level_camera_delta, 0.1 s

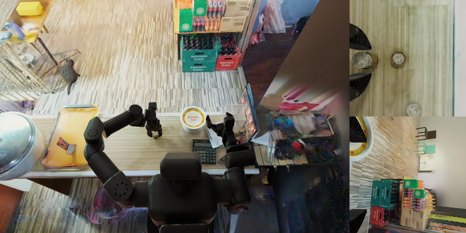R 232 1066 656, -16 28 95, 99 0 17, 105. L -146 1235 602, 1 100 0, 100 -1 4, 40. Camera 1274, -1 86 51, 100 2 0

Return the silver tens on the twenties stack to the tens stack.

L500500500500500500473
